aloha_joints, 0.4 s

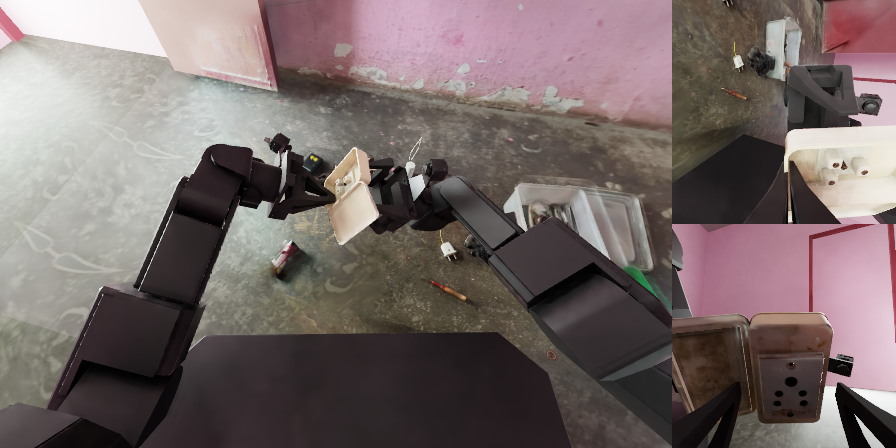R joints -29 14 36 -57 11 68 -72, 508 -11 368, -6 86 51, 100 7 2, 74. L joints 16 -12 -18 97 80 27 -79, 504 36 345, 3 -90 -44, 4 -44 90, 1. Torso joints 328. Base. Camera 216 22 762, 49 0 -87, -1 -100 -1
[0.282, -0.218, -0.306, 1.691, 1.403, 0.473, -1.378, 0.01, -0.513, 0.248, 0.624, -0.994, 0.195, 1.189, -1.254, 0.74, 0.328, 0.000, 0.000, 0.000]

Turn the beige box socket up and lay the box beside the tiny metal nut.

[0.282, -0.218, -0.306, 1.691, 1.403, 0.473, -1.378, 0.00, -0.513, 0.241, 0.623, -0.997, 0.194, 1.189, -1.254, 0.76, 0.328, 0.000, 0.000, 0.000]
